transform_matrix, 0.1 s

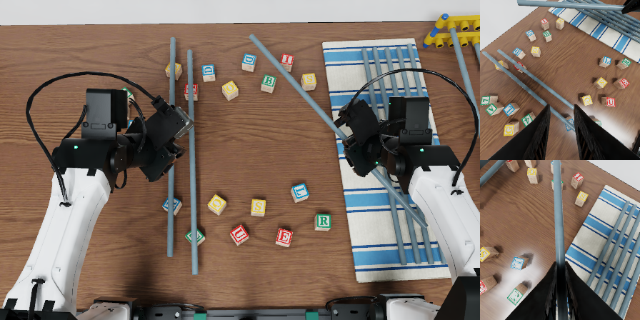R 349 -197 143, 49 30 -82, 59 -81 6, 12. L 322 152 198, 39 -49 -78, -77 -63 1, 32. Camera 17 31 925, 35 0 -94, -1 -100 0
right matrix: 0.642 0.587 0.493 0.349 0.511 -0.807 0.296 -0.197 0.572 0.062 -0.818 0.143; gripper: 0.012
left matrix: 0.500 -0.774 0.389 0.322 -0.597 -0.633 -0.493 0.152 0.627 0.014 -0.779 0.198; gripper: 0.032

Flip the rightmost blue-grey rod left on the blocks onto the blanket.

right matrix: 0.753 0.359 0.552 0.343 0.316 -0.932 0.175 -0.235 0.577 0.043 -0.816 0.133; gripper: 0.000
left matrix: 0.663 -0.581 0.472 0.300 -0.427 -0.812 -0.399 0.160 0.615 0.063 -0.786 0.174; gripper: 0.031
